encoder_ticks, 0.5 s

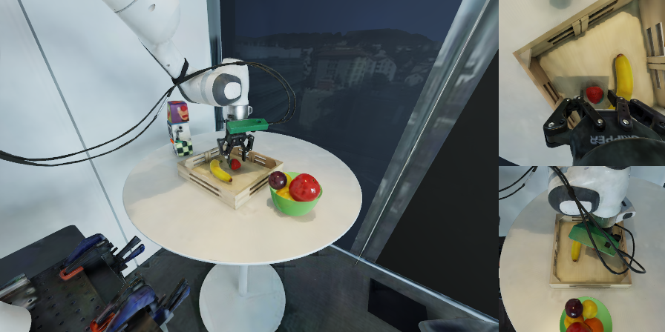R joints 1 35 -1 -99 0 133 -59, 669 -6 51, -2 -2 -100, -86 51 0, 61. Camera 155 -410 397, 72 48 -49, 57 -82 3
2059,2448,2033,927,2049,3563,1380,61

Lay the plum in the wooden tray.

1944,2289,2021,823,2062,3516,1192,72
